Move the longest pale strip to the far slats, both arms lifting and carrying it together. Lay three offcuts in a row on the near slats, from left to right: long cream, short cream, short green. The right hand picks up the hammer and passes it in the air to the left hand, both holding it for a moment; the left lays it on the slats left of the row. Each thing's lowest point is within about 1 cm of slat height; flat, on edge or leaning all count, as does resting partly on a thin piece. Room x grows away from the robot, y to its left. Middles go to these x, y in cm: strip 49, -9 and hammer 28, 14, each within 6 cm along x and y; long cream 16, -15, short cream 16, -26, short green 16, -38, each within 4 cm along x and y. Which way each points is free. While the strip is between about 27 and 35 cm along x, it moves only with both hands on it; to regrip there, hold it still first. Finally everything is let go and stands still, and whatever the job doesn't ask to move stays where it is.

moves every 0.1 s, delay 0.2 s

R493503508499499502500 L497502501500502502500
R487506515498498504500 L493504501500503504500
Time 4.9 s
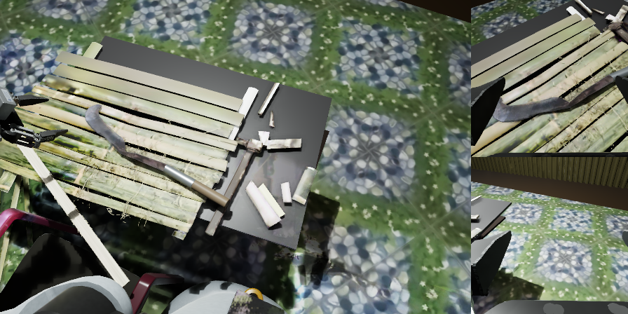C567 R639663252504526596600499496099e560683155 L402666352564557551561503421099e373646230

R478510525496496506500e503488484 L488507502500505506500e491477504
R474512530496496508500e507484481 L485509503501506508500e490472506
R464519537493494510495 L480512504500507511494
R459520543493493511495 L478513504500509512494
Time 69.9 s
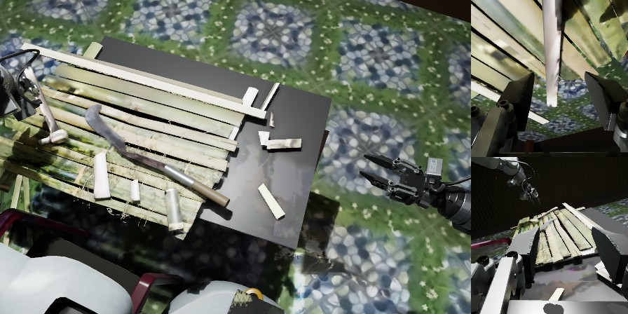C567 R572669325410498544542526587050e636635208 L356699385478591535415500447049e382581284

L501499498e504495502
Le504496503
hold
hold
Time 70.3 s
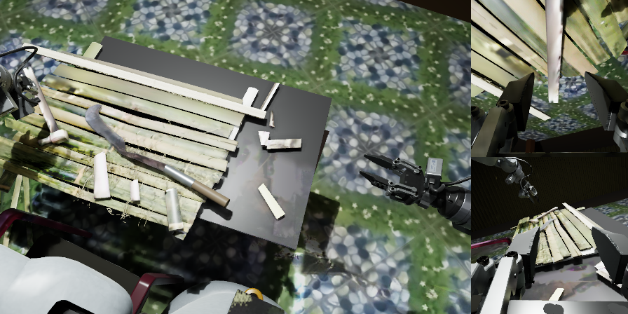C567 R572669325410498544542526587050e636635208 L357697384479591535415501447049e384578283

hold
hold
hold
hold
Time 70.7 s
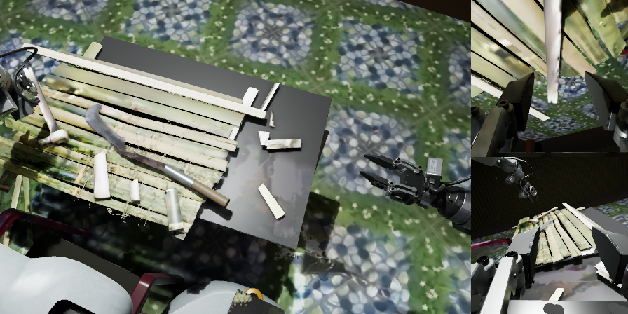C567 R572669325410498544542526587050e636635208 L357697384479591535415500447049e384577283

hold
hold
hold
hold
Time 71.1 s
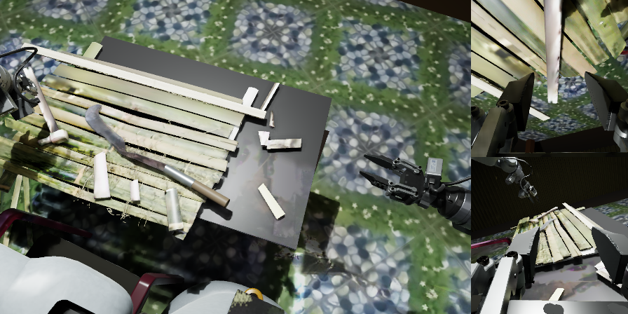C567 R572669325410498544542526587050e636635208 L357697384479591535415500447049e384577283

hold
hold
hold
hold
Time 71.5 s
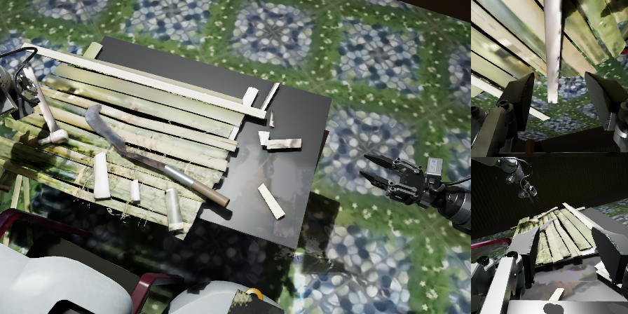C567 R572669325410498544542526587050e636635208 L357697384479591535415500447049e384577283

done
